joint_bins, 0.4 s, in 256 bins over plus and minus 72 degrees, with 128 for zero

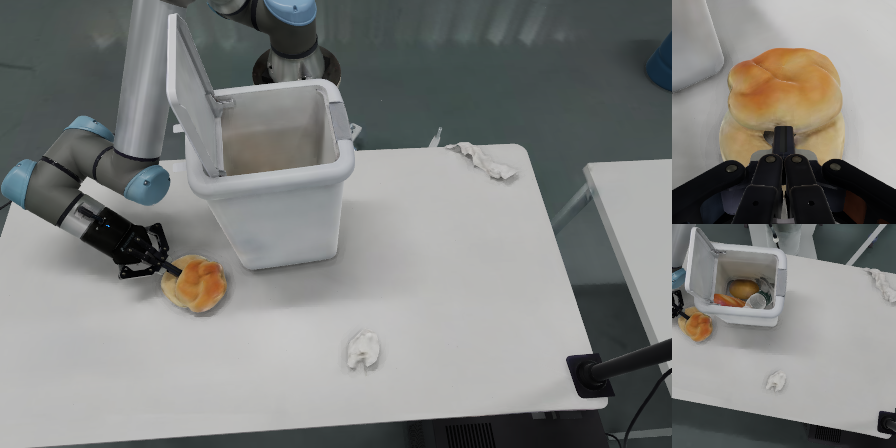R joints 87 -131 -97 -48 146 263, 628 50 40, -3 82 -56, 100 3 0, 0. Camera 797 476 864, -43 -19 -88, -42 91 1

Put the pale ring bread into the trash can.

126 128 129 124 128 125 0
